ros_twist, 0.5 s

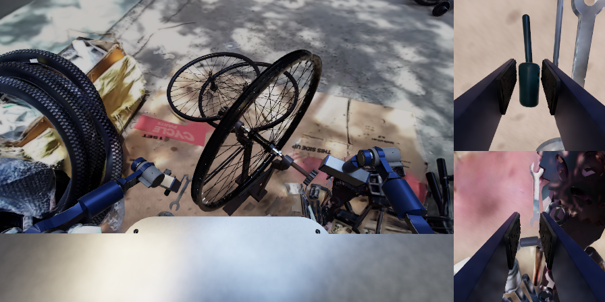R 526 -457 64, 24 -14 -96, -50 -86 0, 21. L 504 254 18, 18 -8 -98, -37 -93 0, 27. Base. Camera 120 2 918, 54 0 -84, 0 -100 0

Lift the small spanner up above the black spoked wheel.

right_twist: {linear: {x: 0.002, y: 0.001, z: 0.001}, angular: {x: 0.00, y: 0.00, z: 0.00}}
right_gripper: {position: 0.020}
left_twist: {linear: {x: 0.003, y: -0.007, z: 0.012}, angular: {x: 0.00, y: -0.01, z: -0.01}}
left_gripper: {position: 0.033}
cmd_vel: {linear: {x: 0.000, y: 0.000}, angular: {z: 0.000}}
